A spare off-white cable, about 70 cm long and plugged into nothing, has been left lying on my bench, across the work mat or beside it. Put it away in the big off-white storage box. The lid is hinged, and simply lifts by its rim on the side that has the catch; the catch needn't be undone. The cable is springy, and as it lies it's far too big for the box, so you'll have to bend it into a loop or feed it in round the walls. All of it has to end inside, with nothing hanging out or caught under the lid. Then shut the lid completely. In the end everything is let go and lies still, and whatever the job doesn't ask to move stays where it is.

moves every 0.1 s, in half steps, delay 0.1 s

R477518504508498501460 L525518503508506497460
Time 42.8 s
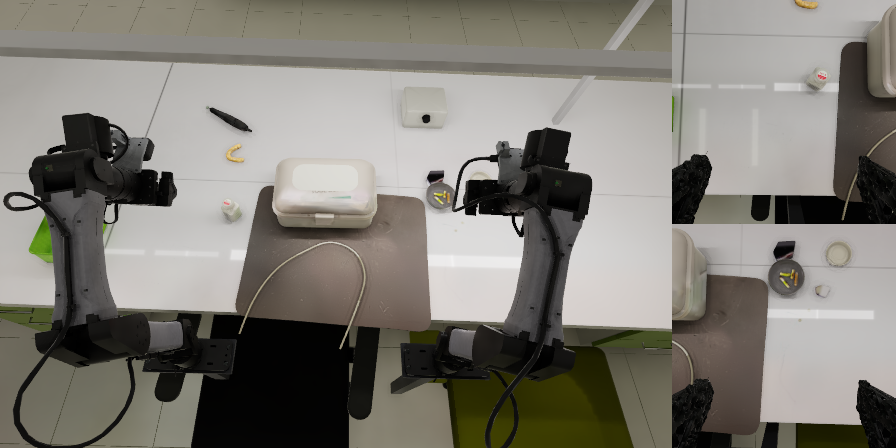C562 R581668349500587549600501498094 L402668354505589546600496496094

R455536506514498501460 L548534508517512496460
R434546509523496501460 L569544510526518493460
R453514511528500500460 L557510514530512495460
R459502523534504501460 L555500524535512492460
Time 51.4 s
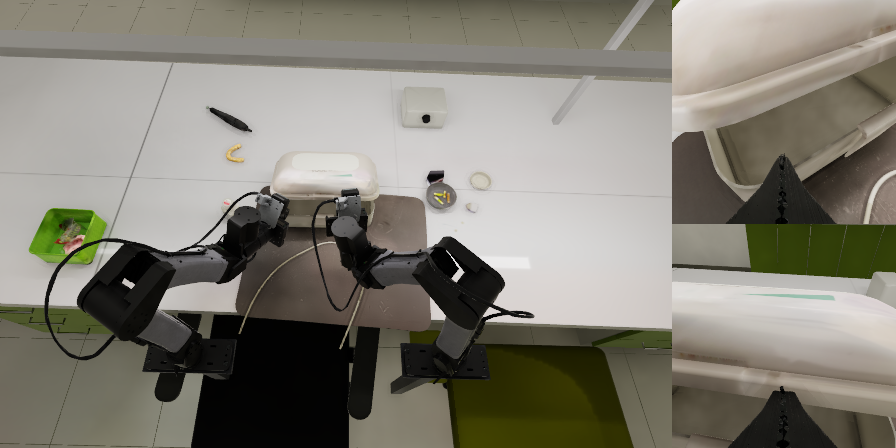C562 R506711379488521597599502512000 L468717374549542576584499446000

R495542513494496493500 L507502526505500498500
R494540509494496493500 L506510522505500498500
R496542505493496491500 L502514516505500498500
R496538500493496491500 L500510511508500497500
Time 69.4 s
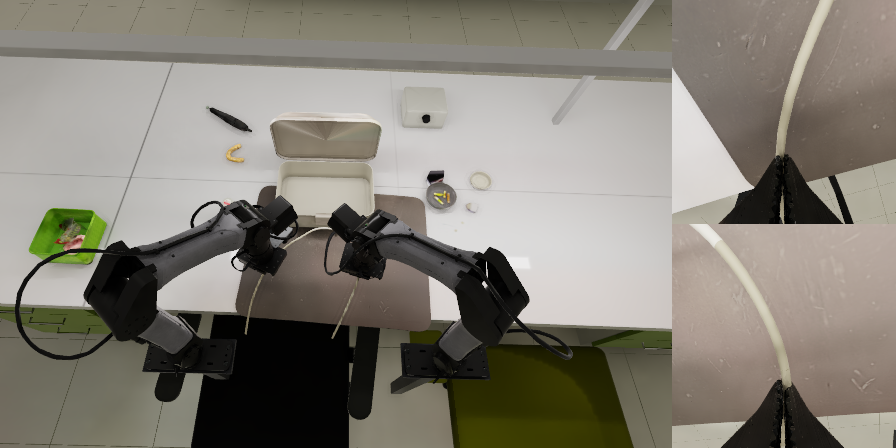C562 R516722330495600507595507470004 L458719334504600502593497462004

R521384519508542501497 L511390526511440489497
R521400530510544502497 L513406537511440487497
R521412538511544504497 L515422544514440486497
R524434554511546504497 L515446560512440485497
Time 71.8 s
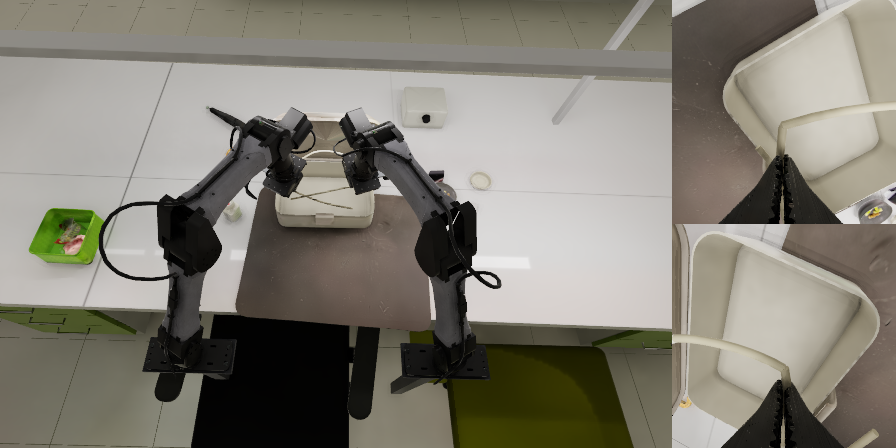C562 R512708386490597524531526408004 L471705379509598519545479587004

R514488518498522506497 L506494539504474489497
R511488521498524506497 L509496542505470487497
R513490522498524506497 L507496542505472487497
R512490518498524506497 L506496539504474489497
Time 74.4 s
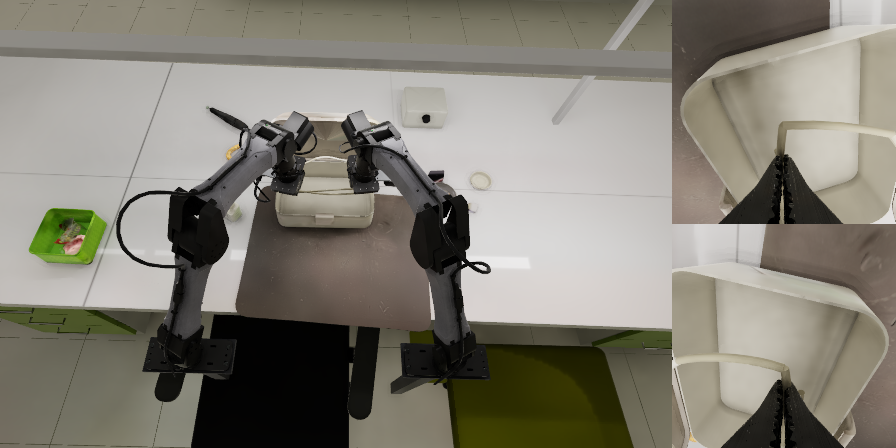C562 R515718387494598516515517403004 L472719384508598517524481595004

R495572513504498501497 L501556509506500496497
R493556512 L500542506
R492546514 L499534504
R494544510 L499530504
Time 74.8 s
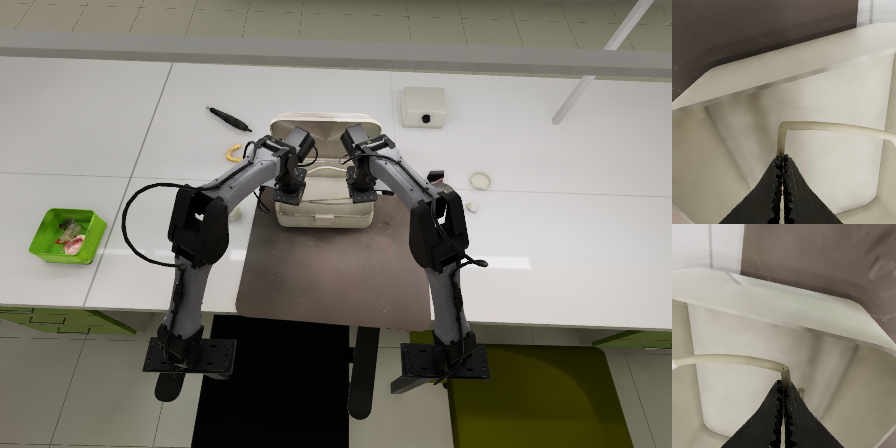C562 R515727388494598516515517403004 L473727385510598519524479595004

R497546507502500501497 L496532500
R498538506 L493524497
R499534504 L493522497
R499530502 L491522496
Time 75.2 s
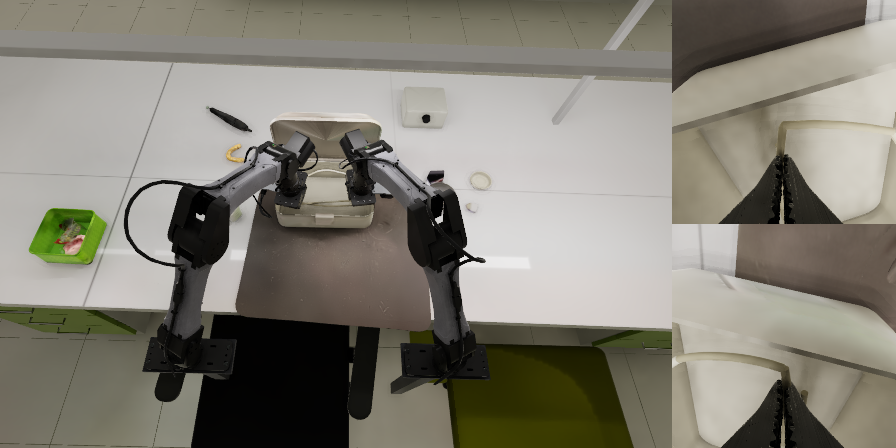C562 R515732388494598517515518403004 L473731385510597520524478595004

R500530500 L491524494
R500530500 L490526494
R498528499 L490524494
R498528499 L490524492
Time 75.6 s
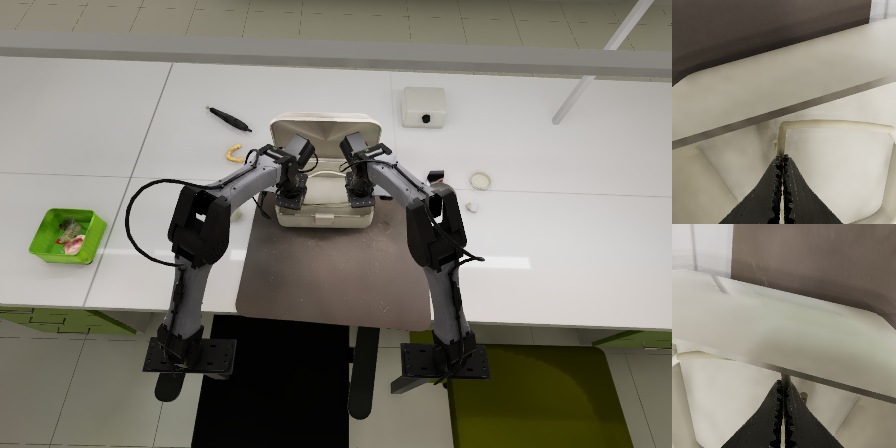C562 R515735388494598517515518403004 L473733385511597521524477594004

R498530499 L488528491496500505497
R501526498 L487526489494500504497
R501522496 L487524490494500504497
R500516496 L487522489494500504497
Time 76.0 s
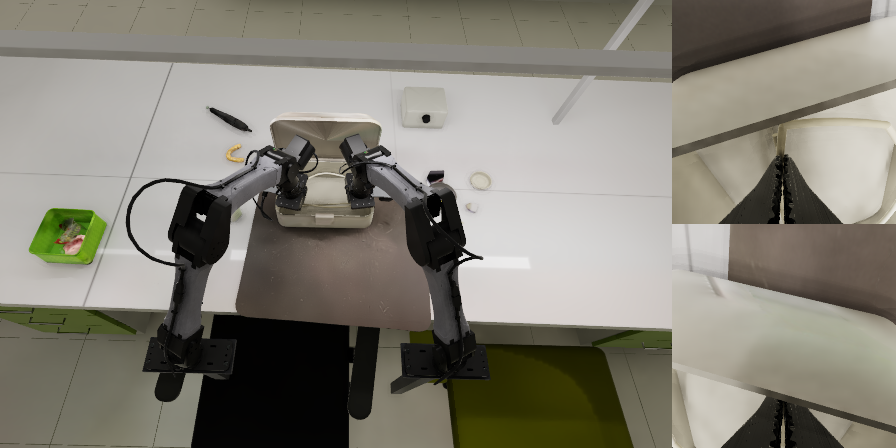C562 R515736389494598518515518403004 L474734386511597521524476594004

R500514496 L487522489494500504497
R500514496 L487520489494500504497
R500514496 L487520489494500504497
R499510497 L487518490494500504497
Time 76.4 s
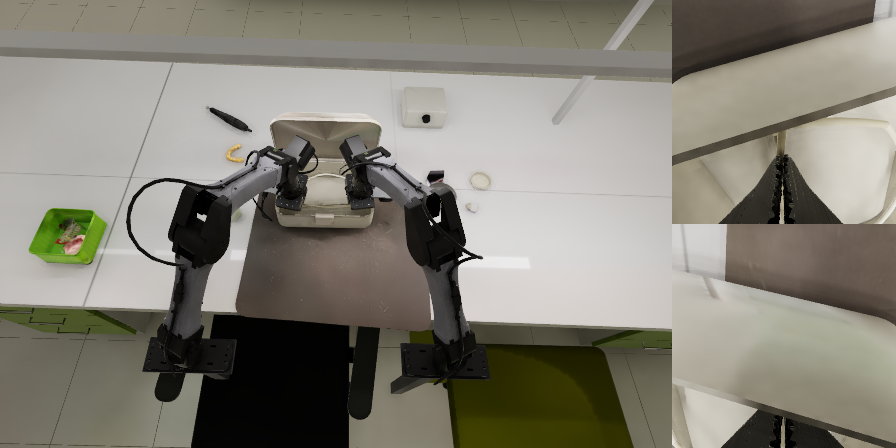C562 R515738389494598517515518403004 L473735385511597521524477594004

R498504499 L490512494
L493506497
L496502499
hold
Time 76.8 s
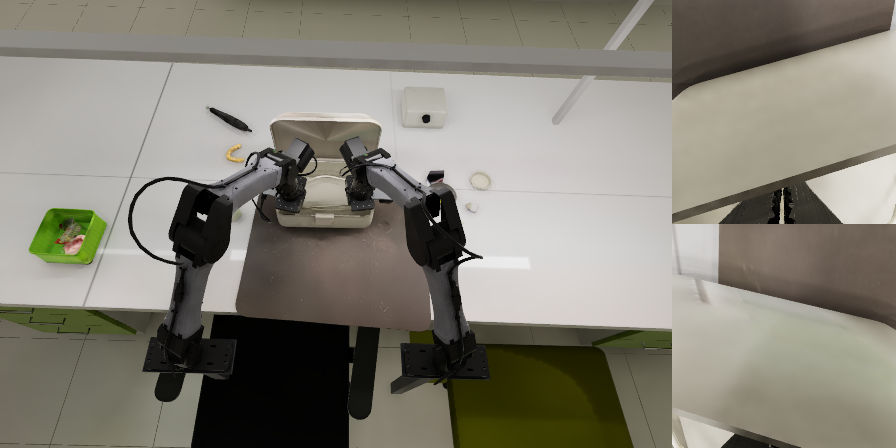C562 R515738388494598517515518403004 L472736385510598519524479595004

hold
hold
R501500498500500500516 L500500500502500501516
R501500498500498500516 L500498500502500501516
R500500500500500500513 L500498500502500501513
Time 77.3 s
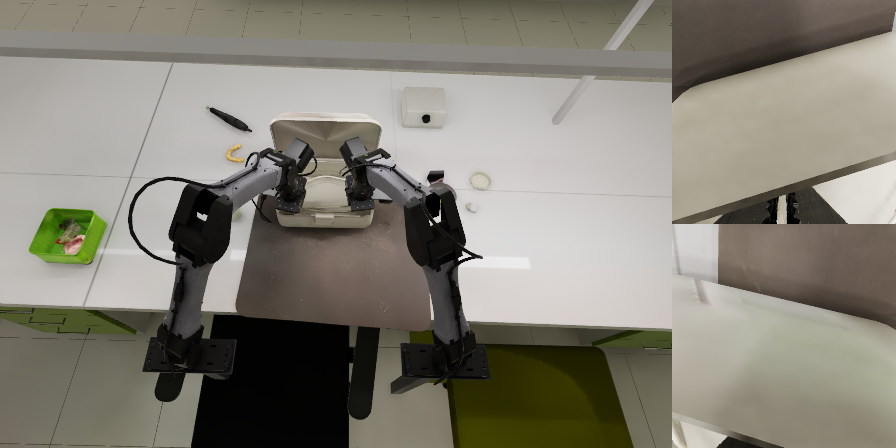C562 R515739388494598517515518403018 L472737384510598519524480595018

L501496503
L501496503
R499496502 L501496503
R499468502 L501468503
R499442502 L501444503
R499404502502498501500 L500408504
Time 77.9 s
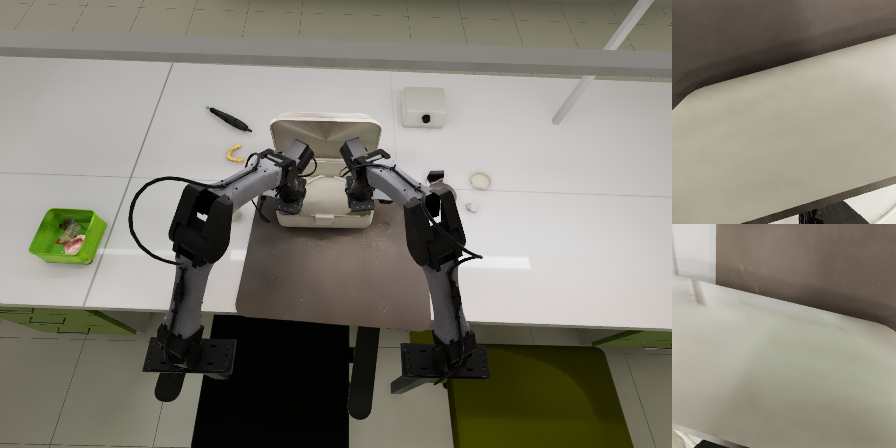C562 R515738388494598517515518403019 L472737384509598518524480595019

R500376500503496499500 L499376504
R502376494507490494500 L477368489506508502500
R505384487511482489500 L452372468504514506500
R510410480513476484500 L429390451507520509500
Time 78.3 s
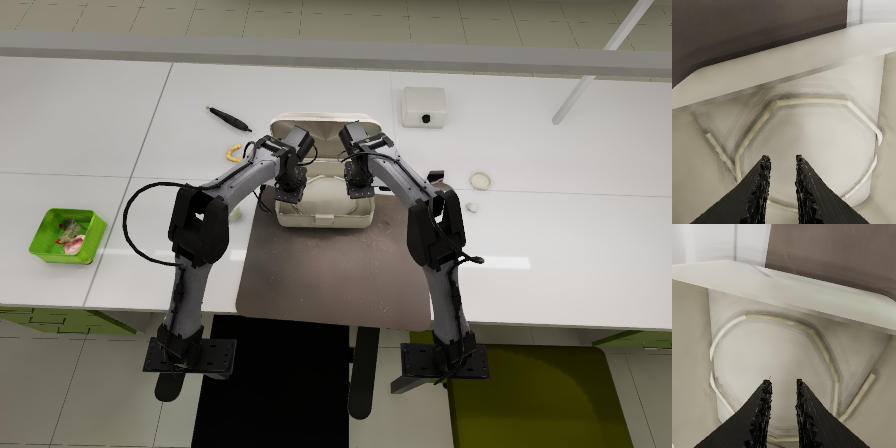C562 R514724392493598520516521404019 L471724385510598519525479594019

R507418483518472481500 L416400450511526511500
R500418489524468482500 L415420447511528511500
R498418495528468483500 L418432451510530513500
R501420498528468483500 L420440451510532513500
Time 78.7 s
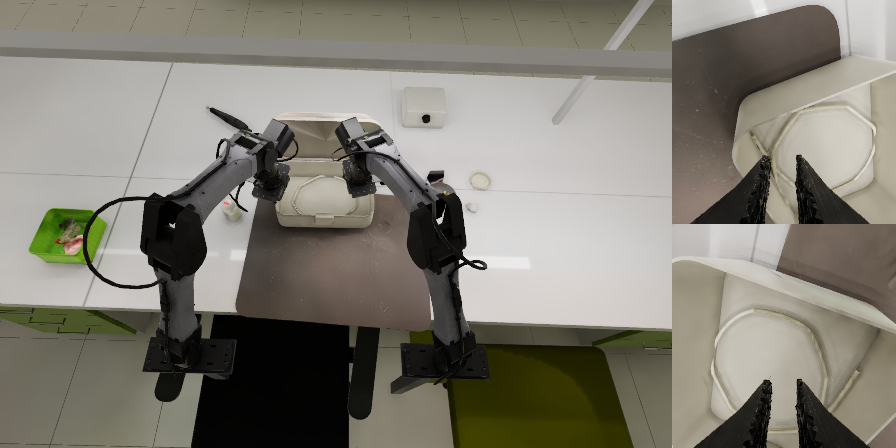C562 R514719390498597525530524408019 L459713378508597522535477591019

R504428501528468483500 L422440452513532511500
R502432505531468482500 L422436452513534511500
R500432506533468483500 L422434452515534510500
R494428509534468485500 L424438453515534512500
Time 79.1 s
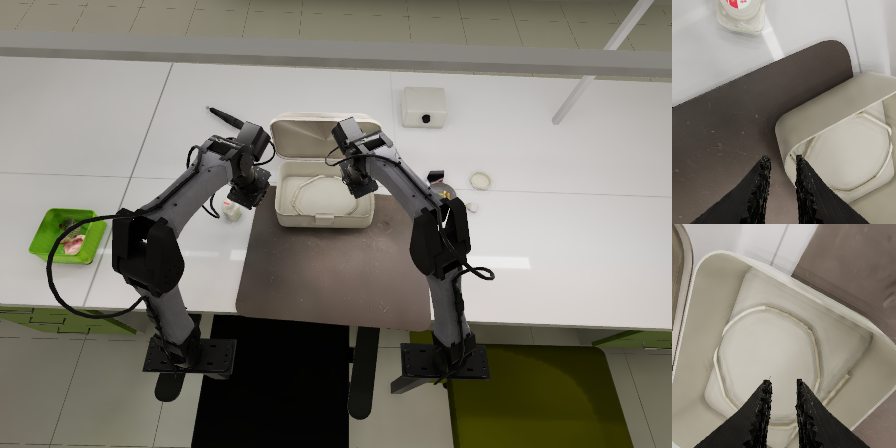C562 R515715389503595532545528415019 L446708372506597525547475585019

R493422512534468485500 L423442450515534512500
R494420515536468486500 L424442453515534512500
R495422513536468486500 L425444451513534511500
R496422511536466484500 L425444451512534513500
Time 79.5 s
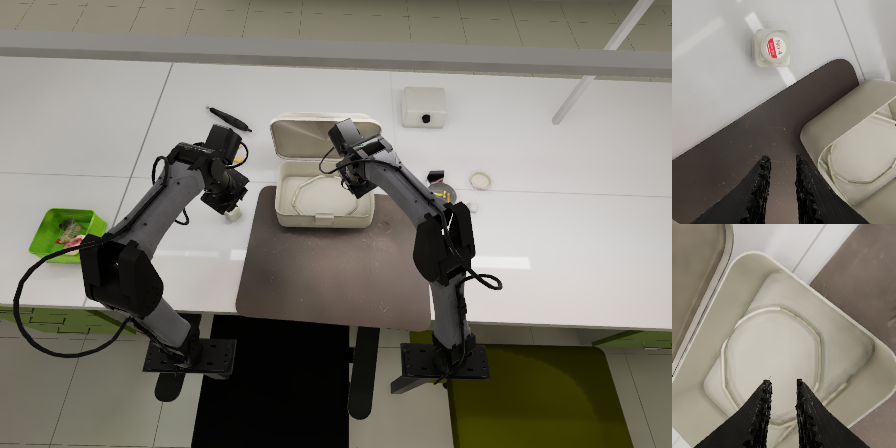C562 R514711389504591541558532425019 L434701366505595529558473577019

R493420512538466485500 L426446447512536513500
R492420514537468487500 L438452450511534511500
R490416515540466486500 L451458455509530510500
R489410517543462483500 L463464462506528507500
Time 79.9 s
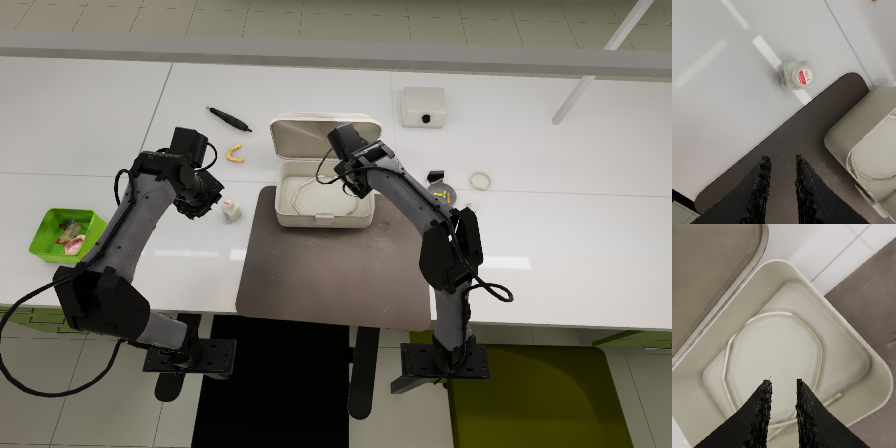C562 R514707389503586551571534438019 L421696360502594533568474569019

R487404516547458480500 L483474472506524502500
R486400518547456480500 L495480479503518499500
R486396518549456480500 L507484481503514497500
R486396520549456480500 L510482485504510495500
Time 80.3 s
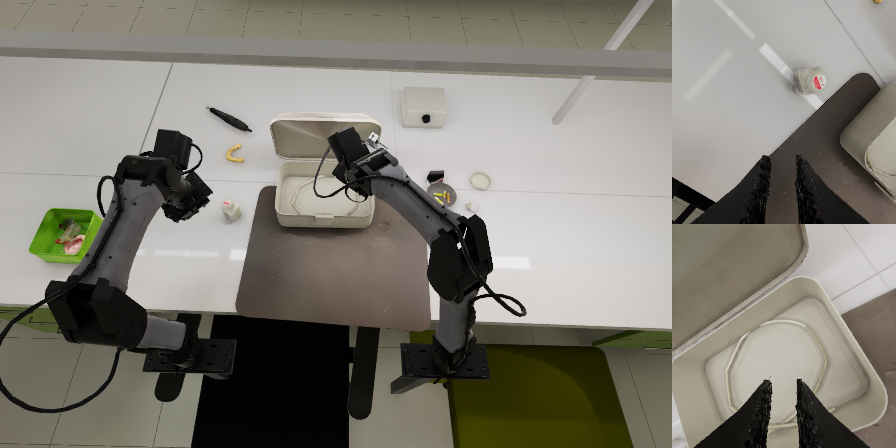C562 R513701390500579562585533459019 L418695359501594533573477564019

R485398518550454481500 L510482487504508495500
R483394517550454481500 L510480487504508495500
R483394517550454481500 L508482490504506495500
R478388517552454482500 L507488494
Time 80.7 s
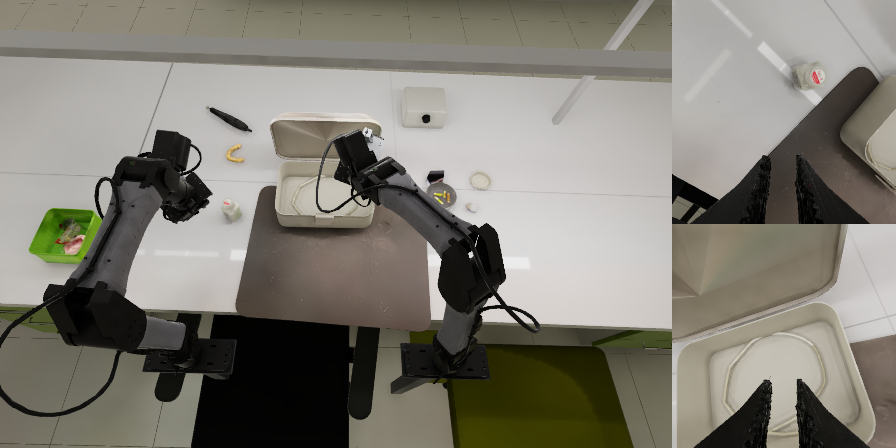C562 R512696391494570571595526482019 L419693357504594534575475562019

R479388515552454484500 L503494499
R478388513552452484500
R476388512551452486500
R477392510547454489500
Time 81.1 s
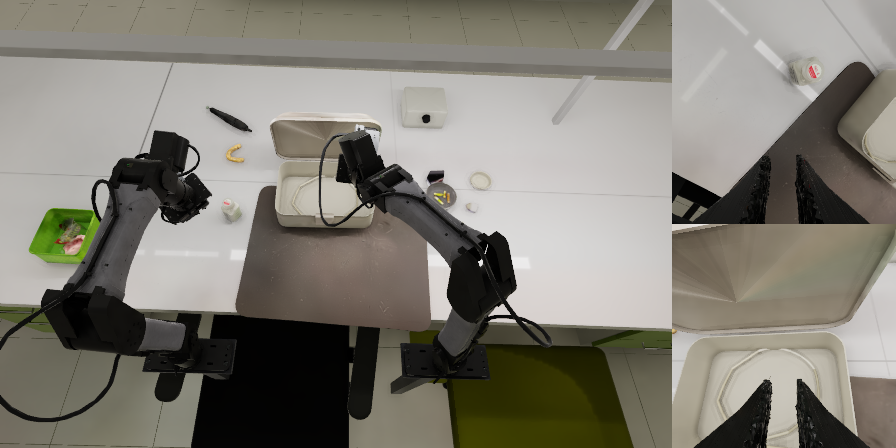C562 R510689392485560579599516507019 L419693357505594534575474561019

R479398509543462493500
R484404509538468496500
R486408508537472498500
R488408504535472499500
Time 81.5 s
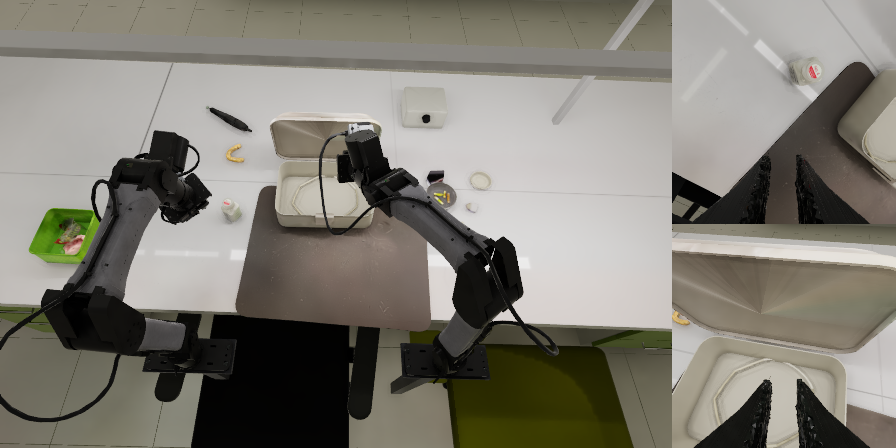C562 R509685394477553581597507523019 L419693357505594534575474561019

R490410503534474501500
R490408503533476502500
R491410501533478502500
R491416501528482505500
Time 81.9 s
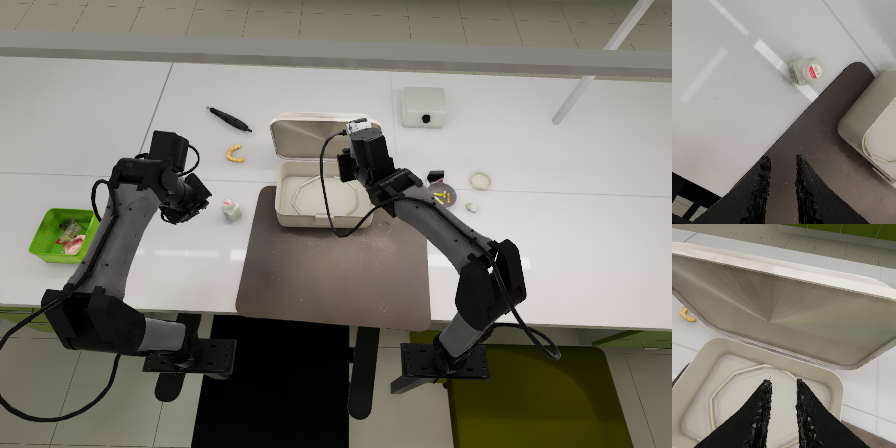C562 R508682394471550582595501532019 L419693357505594534575474561019

R492422499526486506500
R494424500524490510500
R496424500523492511500
R496426499522494511500
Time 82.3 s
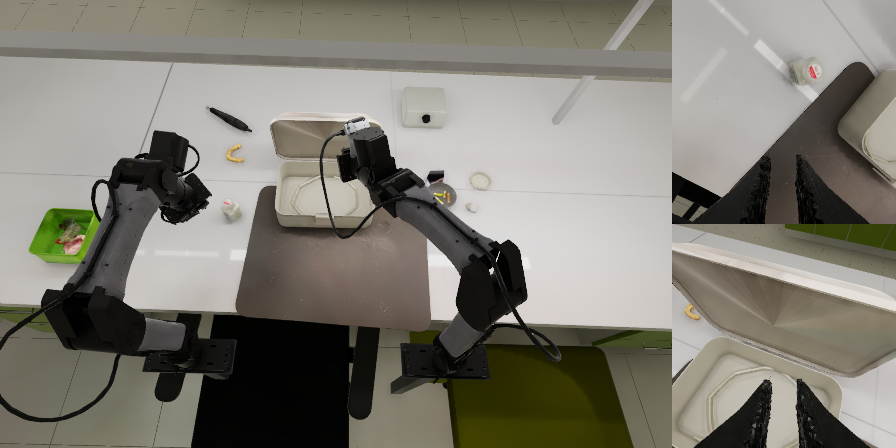C562 R507682394469549582593499536019 L419693357505594534575474561019

R498428499522494511500
R498434499520496510500
R497454501514498508500
R497482503507498503500
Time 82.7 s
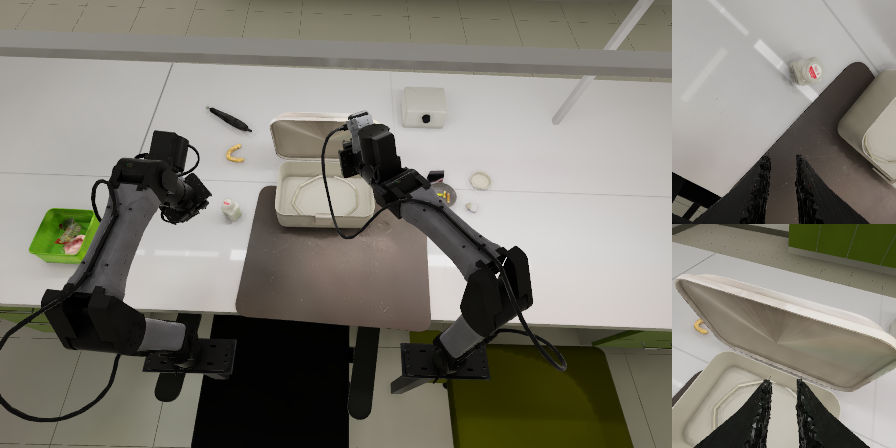C562 R507672394466539585593500537019 L419693357505594534575474561019

R497502503
R499508502
R500510500
R502510501
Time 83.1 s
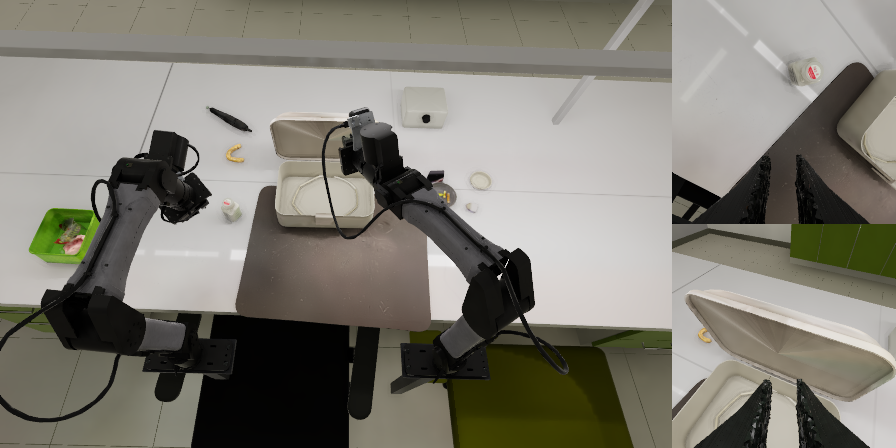C562 R507671394465538585592500538019 L419692357505594534575474561019

R502510501
R500508500
R499506502
R500506500
R499506502
R500506500
R500506500
R500506500
R500506500
R500506500
R499506502
R500506500
R500502528498500499481
R500498556498500499481
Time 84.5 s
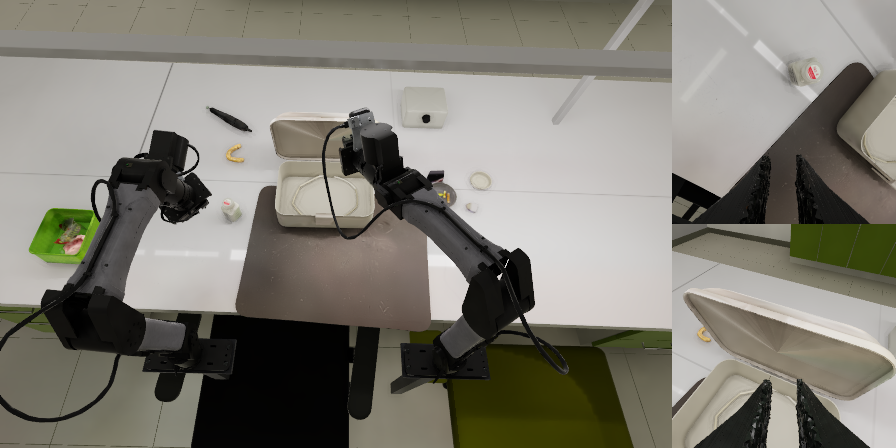C562 R507672395465538585593500538006 L419692357505594534575474561019

R499492579500500500494
R497480585
R495474580
R493474579504496501500
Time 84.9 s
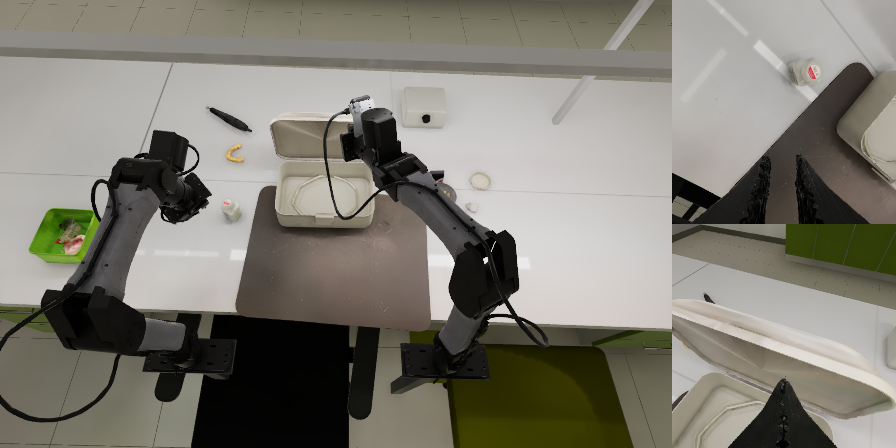C562 R508672408467539586593500536000 L419692357505594534575474561019

R493486577504496501500
R494502575504496501500
R494506549
R492512542
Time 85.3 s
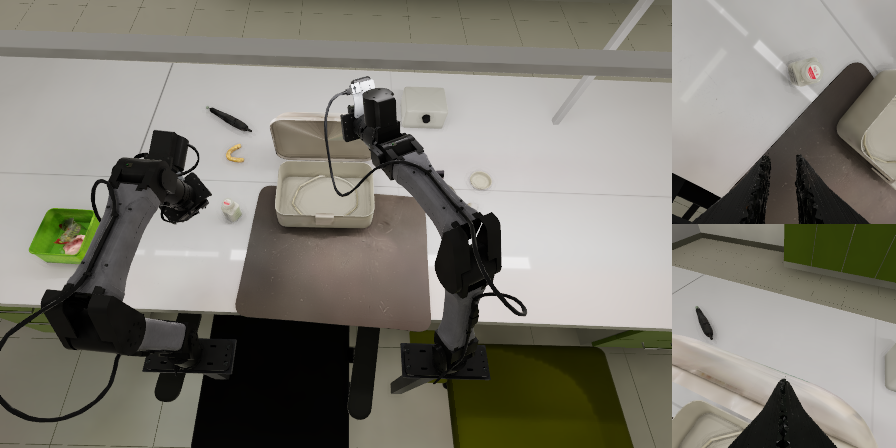C562 R508673420467538586593500536000 L419692357505594534575474561019

R491508539
R490502541504496501500
R494510536498496499500
R495518528494498498500
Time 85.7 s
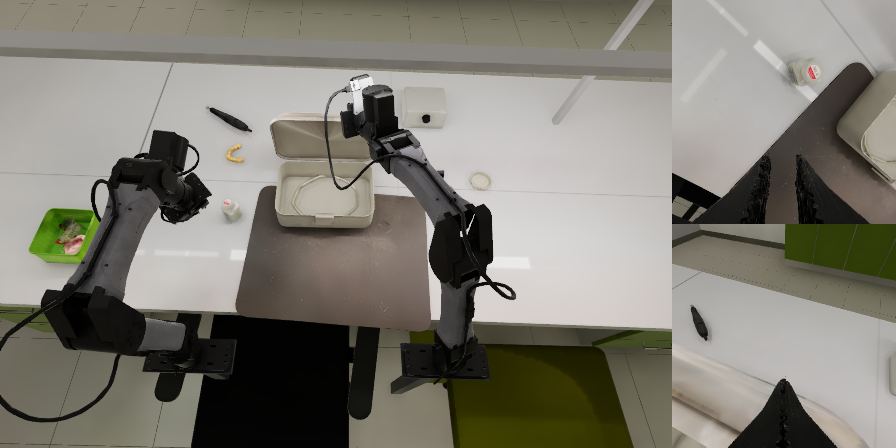C562 R508675425466537586593501537000 L419692357505594534575474561019

R494522521491498496500
R494528515489498496500
R496532511487498495500
R497532507489498496500
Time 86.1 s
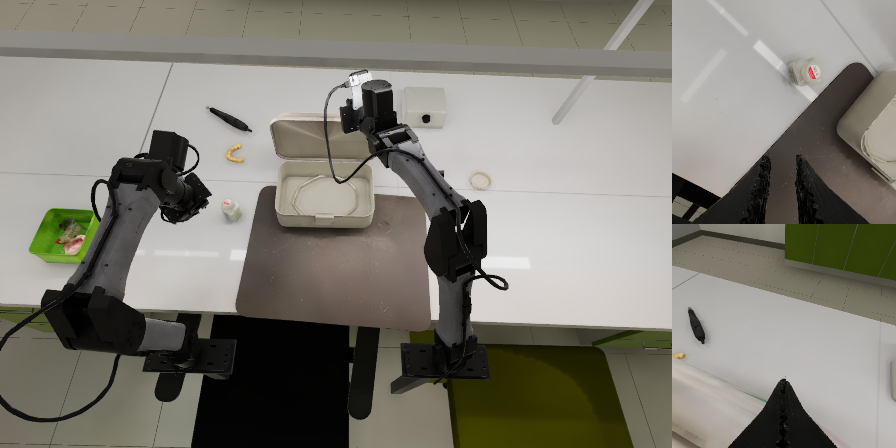C562 R507675428466538586593501537000 L419692357505594534575474561019

R499538508487498495500
R499542508486498492500
R499546508484498492500
R500546506486498492500
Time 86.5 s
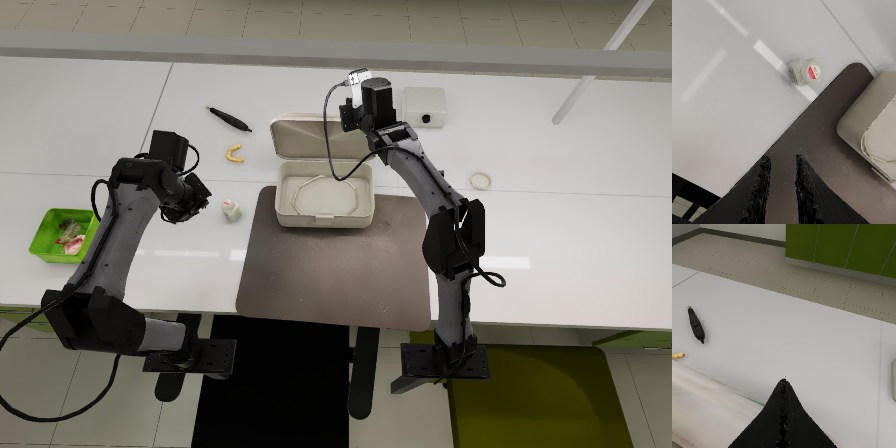C562 R507675429466539585593501537000 L419692357505594534575474561019

R501544503485498494500
R499544502487498495500
R499544502487498495500
R501544503487498495500
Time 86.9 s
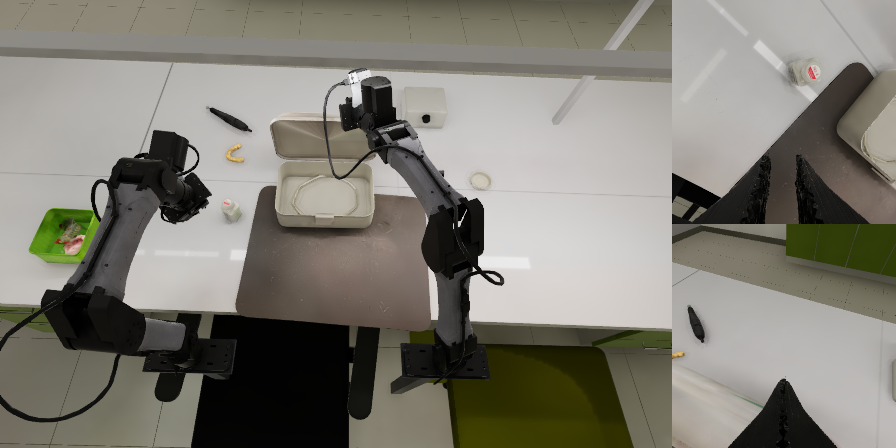C562 R507675429465540585593501537000 L419692357505594534575474561019

R501544503487498495500
R500542500488500493500
R501542498488500493500
R501542496488500493500
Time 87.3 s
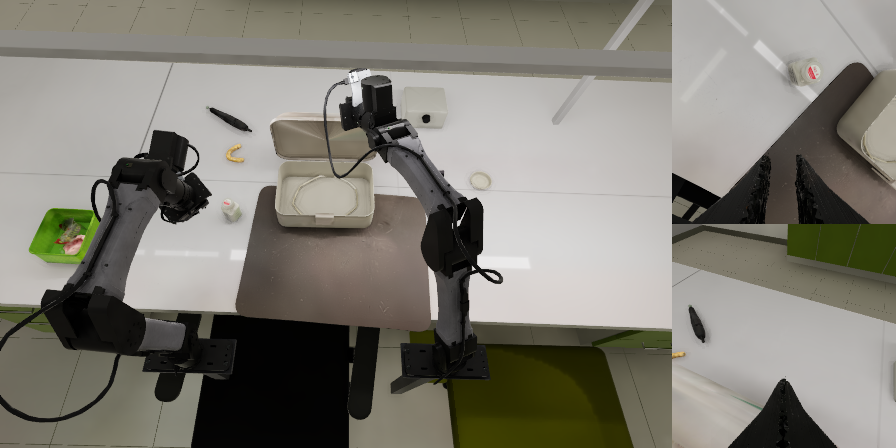C562 R507675430465540585592501538000 L419692357505594534575474561019

R501548475488500493500
R502554451490500494500
R503558422488500493500
R507562400486502492500
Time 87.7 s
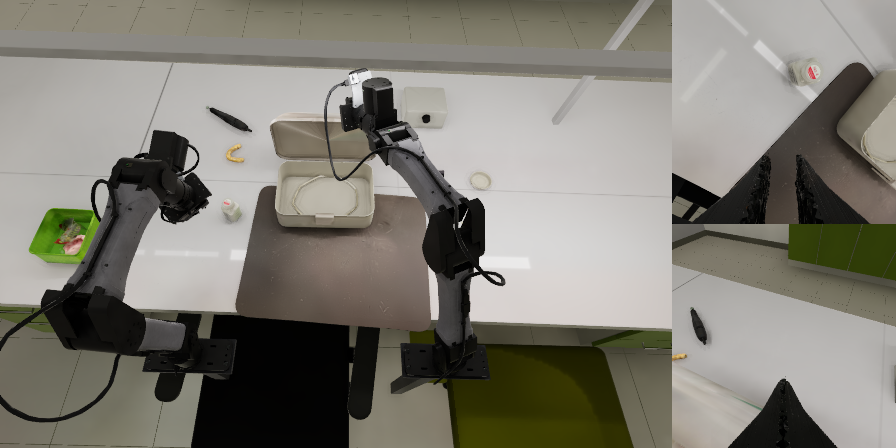C562 R507675426463537585592501539000 L419692357505594534575474561019

R507558421484504492500
R508558424484506492500
R509560422484508492500
R511558418484508492500
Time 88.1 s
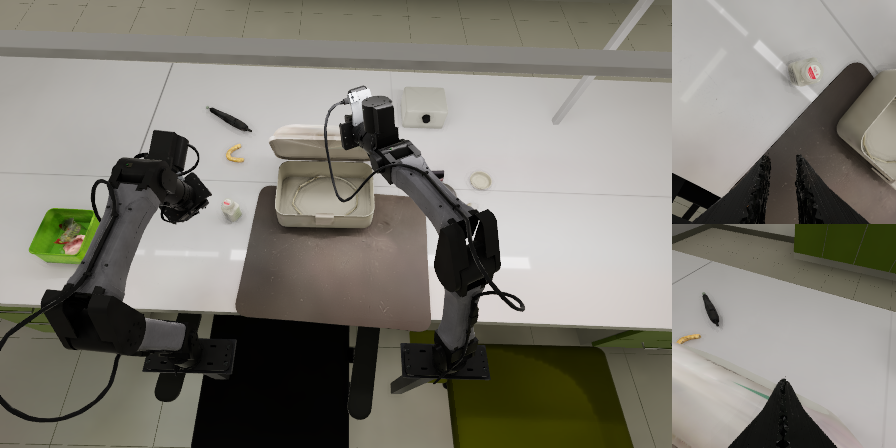C562 R506680414462542583591501541000 L419692357505594534575474561019

R511560416480508490500
R512542419484508492500
R511512423489508496500
R506486425496508500500
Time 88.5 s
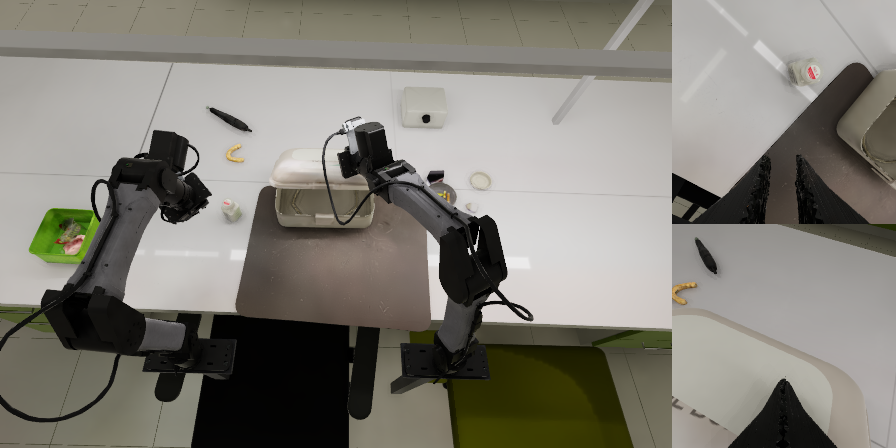C562 R508700401468561573591499541000 L419692357505594534575474561019

R504468431503508503500
R502460441506508507500
R501476442502508505500
R501486449502508505500
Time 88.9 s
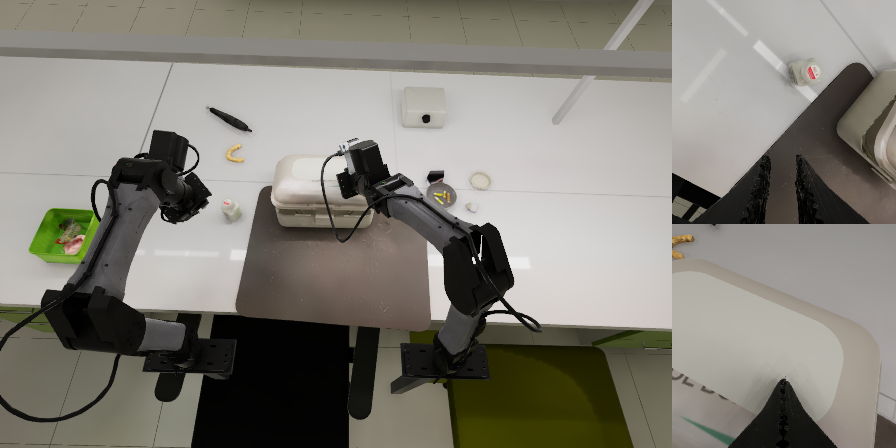C562 R508706391470567568591499541000 L419692357505594534575474561019

R501480460505508504500
R500478468507508505500
R498470478510508508500
R499478476508506507500
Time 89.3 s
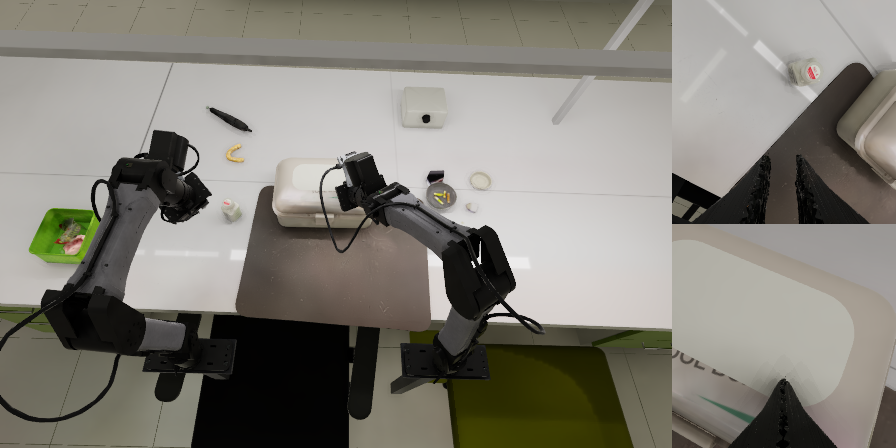C562 R509712385473571565592499540000 L419692357505594534575474561019

R499486476506506507500
R499494476504504506500
R499500474503504503500
R499502474
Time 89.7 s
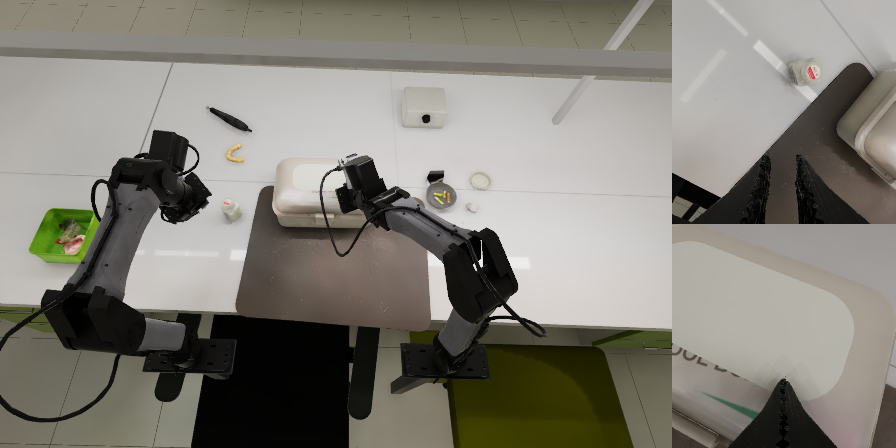C562 R509711385472569567592499539000 L419692357505594534575474561019

R498508471
R499514470
R500518468
R500522468
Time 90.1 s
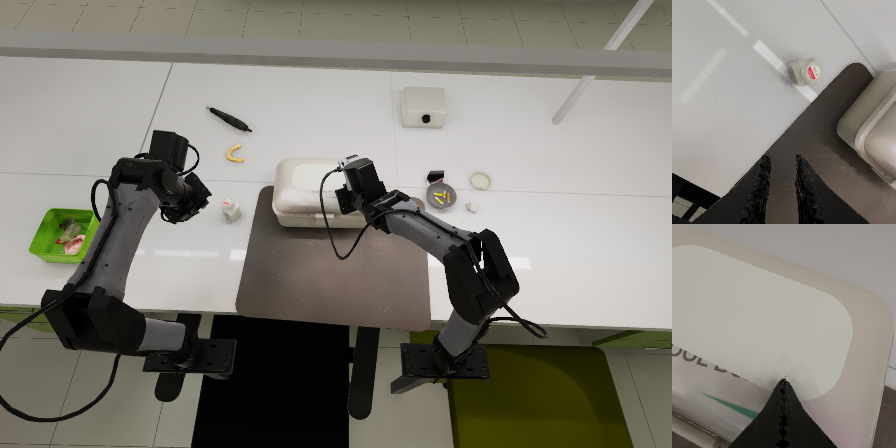C562 R508711385473567569593498538000 L419692357505594534575474561019

R501524466493502502500
R500522468492502499500
R501524466492500499500
R501524466490500498500
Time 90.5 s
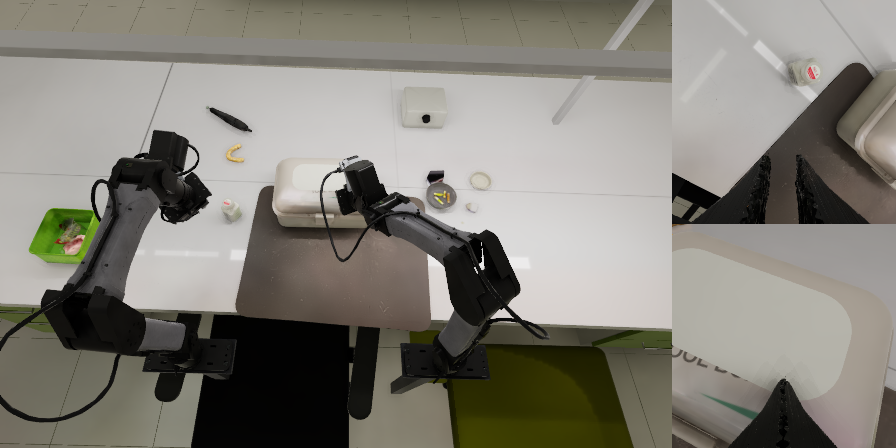C562 R508711385473566570593499537000 L419692357505594534575474561019

R500524468490500498500
R500522468490500498500
R500522468490500498500
R500522468490500498500
R500522468490500498500
R501500466494500500540
R501476466496500499540
R501458453498500499540
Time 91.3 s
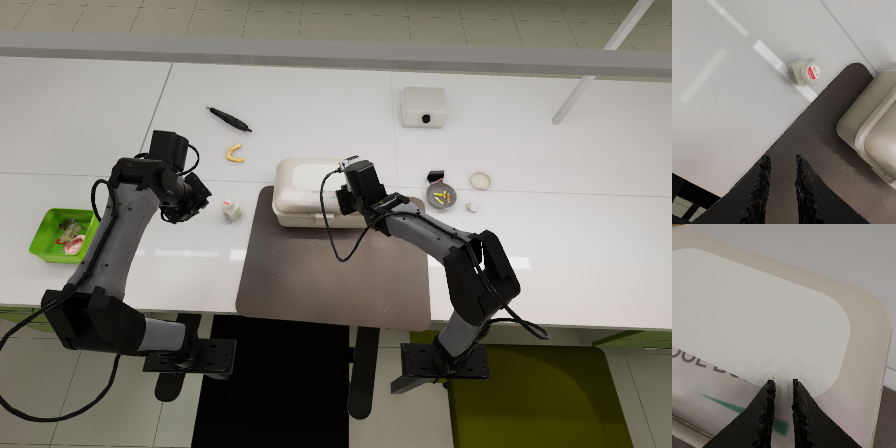C562 R509712385474566570593498537039 L419692357505594534575474561019

R501440442501498503521
R507432423503498503514
R510424420510500508500
R512424432513504511500
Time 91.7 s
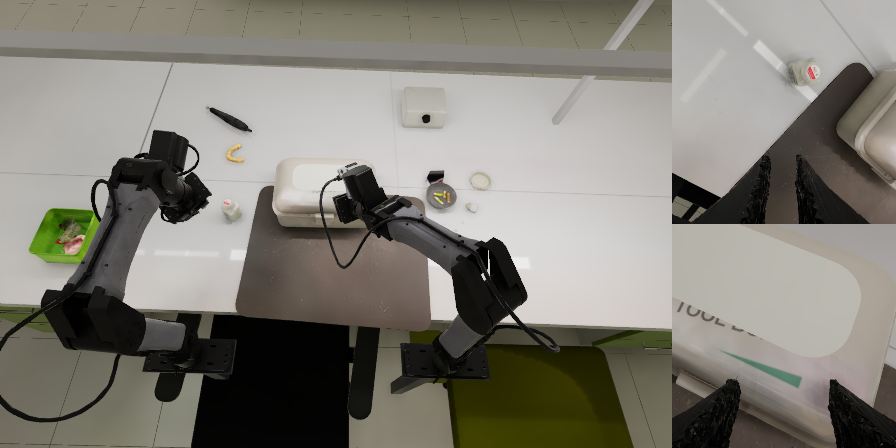C562 R510710374474572564591497541060 L419692357505594534575474561019

R511428444515506512500
R513436456515508510500
R513442460513508510500
R511442466515508510500
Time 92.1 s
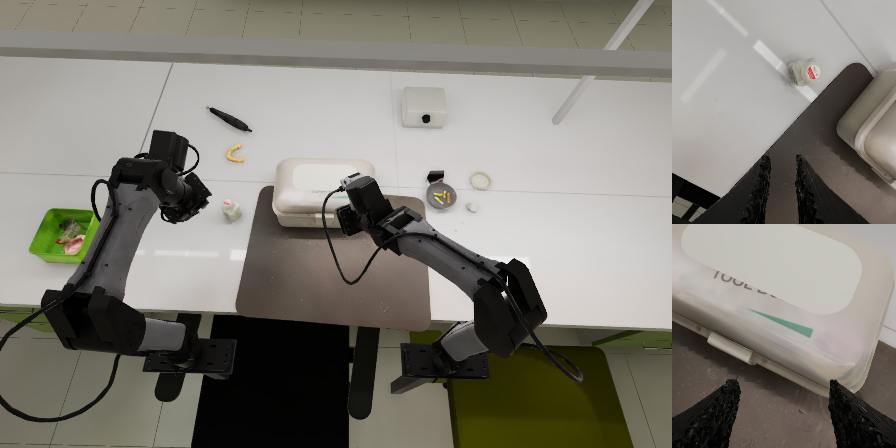C562 R511707365473572564591497541060 L419692357505594534575474561019

R510442474516508513500
R508444480516508513500
R507444483516508513500
R506444485516508513500
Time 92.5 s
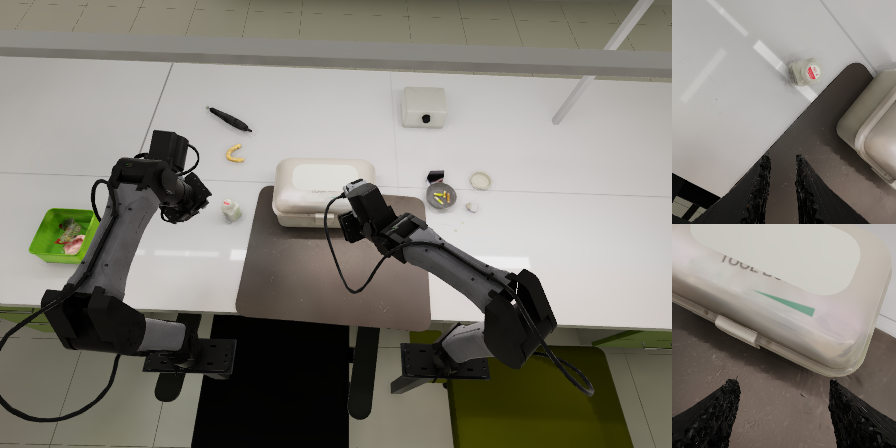C562 R512706361474573564591497541060 L419692357505594534575474561019

R507446483517508511500
R507446481517506511500
R506446485516506513500
R505448493516508513500
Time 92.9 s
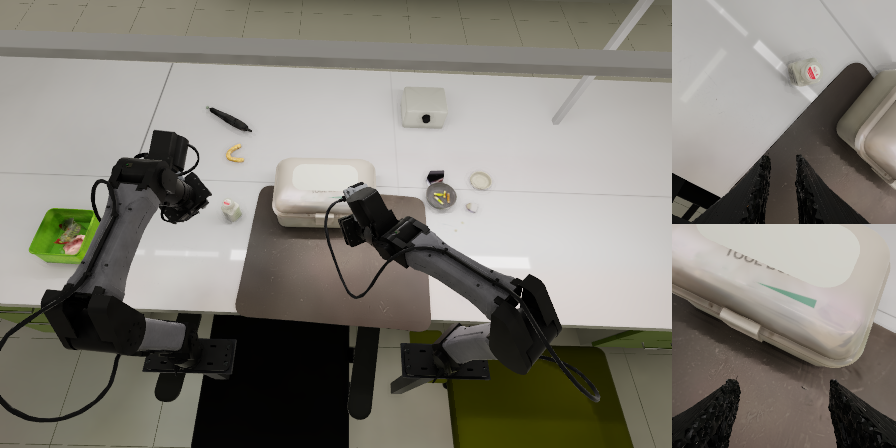C562 R513705359474573564591496541060 L419692357505594534575474561019

R503448499516508513500
R500450500516508513500
R500450500516506513500
R499450502516506513500
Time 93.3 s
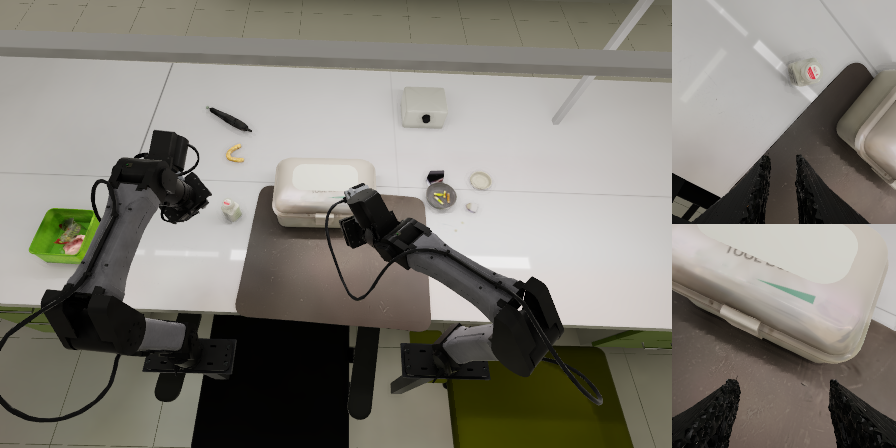C562 R513705358474572564591497540060 L419692357505594534575474561019

R501454503515506512500
R500464506513504510500
R498480506508502507500
R496490505505500504500
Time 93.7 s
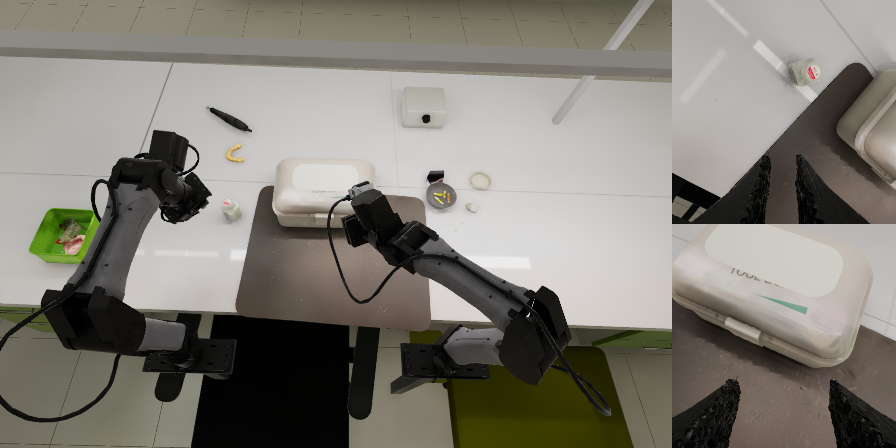C562 R514700358473567569592498538060 L419692357505594534575474561019

R494496504
R495496502
R497498501
hold
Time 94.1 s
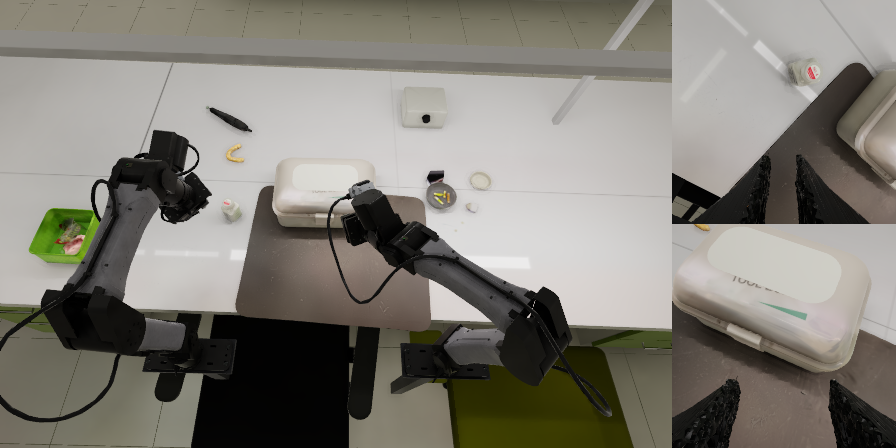C562 R513699359472566570593499538060 L419692357505594534575474561019

hold
hold
hold
hold
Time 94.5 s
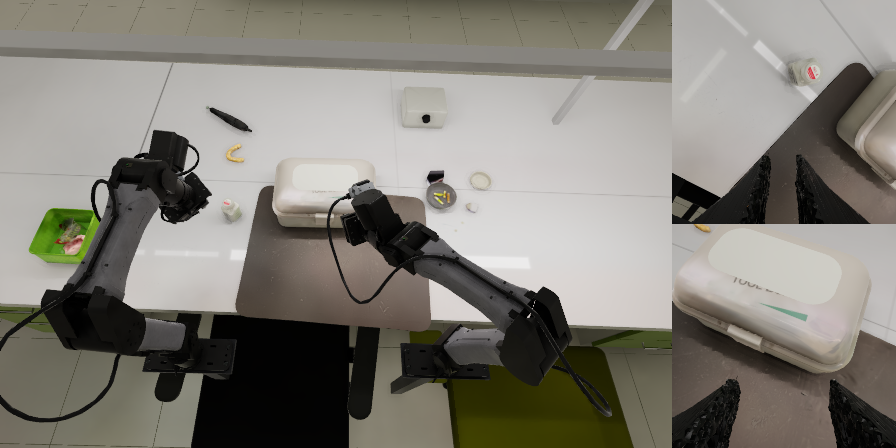C562 R513699359472566570593499538060 L419692357505594534575474561019

hold
hold
hold
hold
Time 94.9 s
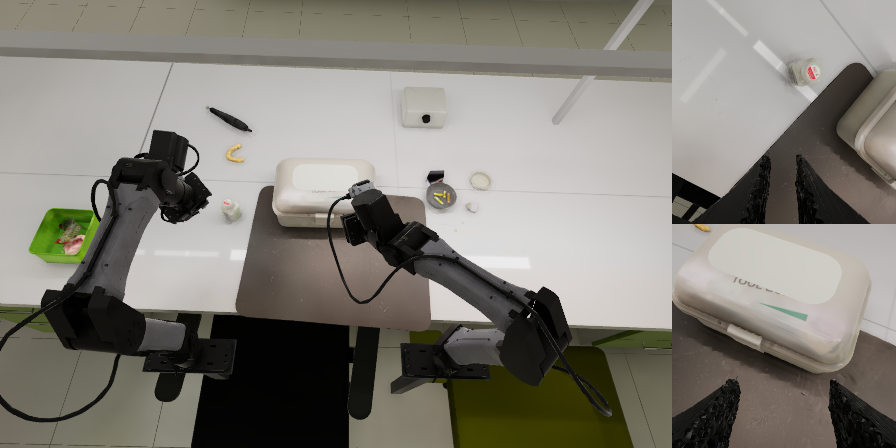C562 R513699359472566570593499538060 L419692357505594534575474561019

hold
hold
hold
hold
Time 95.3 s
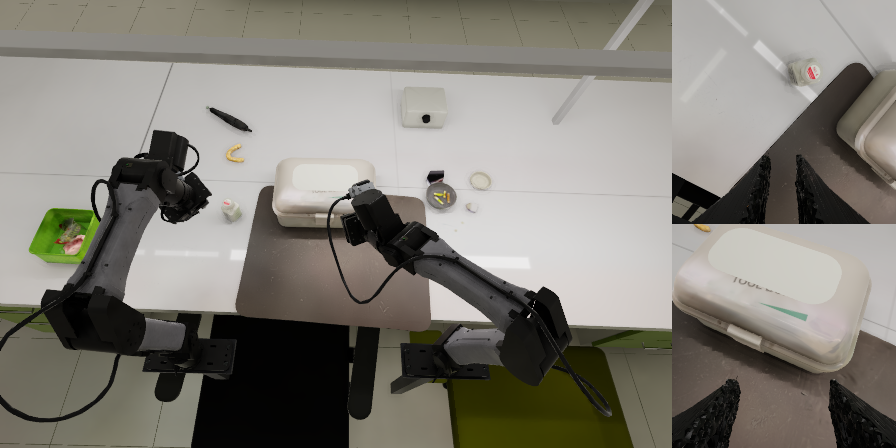C562 R513699359472566570593499538060 L419692357505594534575474561019

done
